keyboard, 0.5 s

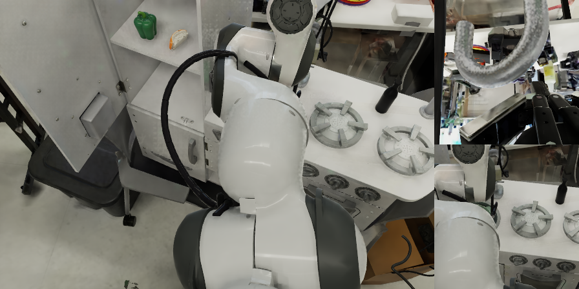R 181 607 757, 18 61 77, -98 1 22, 2. Camera 1034, 0 86 52, 100 0 0

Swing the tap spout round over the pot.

> d2 s1 x1
